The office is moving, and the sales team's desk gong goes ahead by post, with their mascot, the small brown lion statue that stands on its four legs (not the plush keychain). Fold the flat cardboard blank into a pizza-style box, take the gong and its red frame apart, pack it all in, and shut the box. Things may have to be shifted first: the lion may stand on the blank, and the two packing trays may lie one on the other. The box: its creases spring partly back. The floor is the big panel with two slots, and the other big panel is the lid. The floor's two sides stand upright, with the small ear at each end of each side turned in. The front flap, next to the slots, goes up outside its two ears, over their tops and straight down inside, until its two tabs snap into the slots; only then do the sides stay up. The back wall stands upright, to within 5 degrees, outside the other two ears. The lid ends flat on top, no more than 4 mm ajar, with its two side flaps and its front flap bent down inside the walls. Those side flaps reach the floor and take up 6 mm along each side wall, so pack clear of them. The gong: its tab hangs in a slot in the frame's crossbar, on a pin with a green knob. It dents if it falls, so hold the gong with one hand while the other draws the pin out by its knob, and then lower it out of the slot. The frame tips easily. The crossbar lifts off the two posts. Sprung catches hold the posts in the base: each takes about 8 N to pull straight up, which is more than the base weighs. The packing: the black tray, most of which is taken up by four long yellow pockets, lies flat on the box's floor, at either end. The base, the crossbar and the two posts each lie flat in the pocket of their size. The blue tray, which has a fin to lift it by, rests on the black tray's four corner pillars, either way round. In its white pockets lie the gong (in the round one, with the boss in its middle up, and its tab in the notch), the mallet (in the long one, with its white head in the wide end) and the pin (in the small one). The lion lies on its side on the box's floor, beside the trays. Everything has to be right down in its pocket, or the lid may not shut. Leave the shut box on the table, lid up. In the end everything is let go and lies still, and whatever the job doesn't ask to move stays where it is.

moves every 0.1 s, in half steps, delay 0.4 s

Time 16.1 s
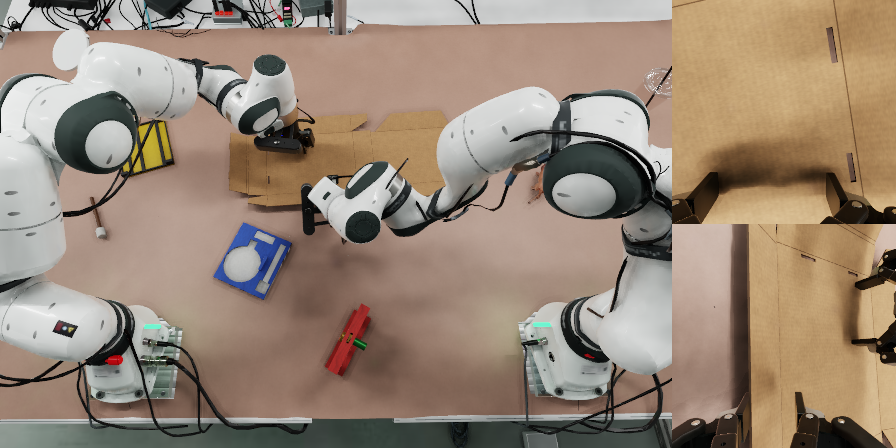C570 R491754365475580555497442582040e590622320 L464763405500600500401500514090e400625336

R505502497 L498512490
R504502498 L498512490
R504502498500500500460 L498512490
R504502498500500500460 L498512490
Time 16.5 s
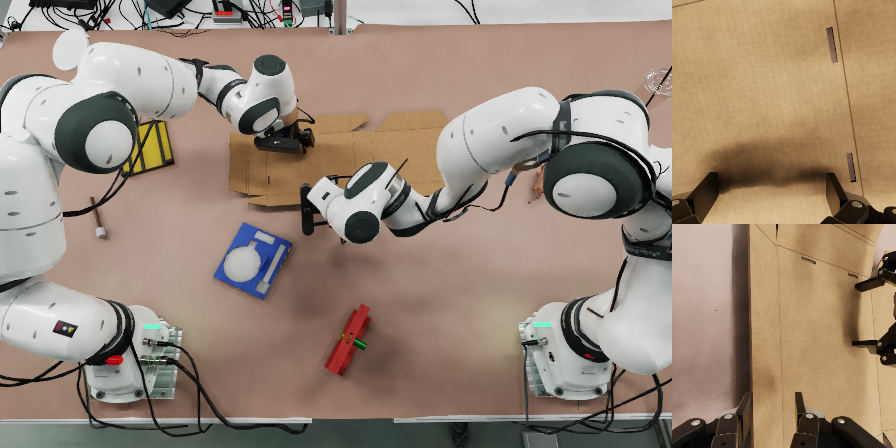C570 R490754364475580555497443582040e590622320 L464763405500600500401500514090e400625336

R504502498500500500460 L498512490
R503500500500500500476 L498512490
R502498504500500500491 L498512490
R503502503500500500493 L498512490
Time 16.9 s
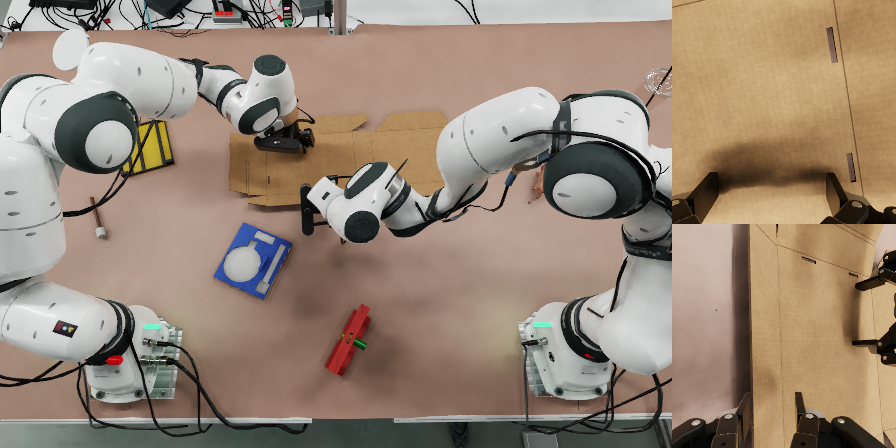C570 R490754364475580555497443582032e590622320 L464763405500600500401500514090e400625336

R503502500500500500494 L498512490
R503502500500500500494 L498512490
L498512490
L498512490
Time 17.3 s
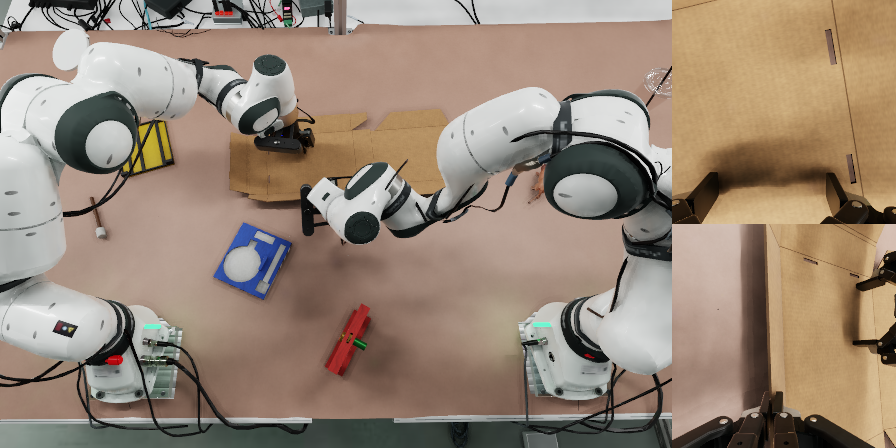C570 R491754364476580555497443582007e590621320 L464763405500600500401500514090e400625336

L498512490
L498512490
L498512490
L498512490
L498512490
L498512490
R502502501494500500494 L498512490
R503500503487500499494 L498512490
R502498504479500500494 L498512490
R502496507472500499494 L498512490
R502494507467500498494 L498512490
R502494507466500497494 L498512490
R502496504464500498494 L498512490
R497500497463500500495 L495512490
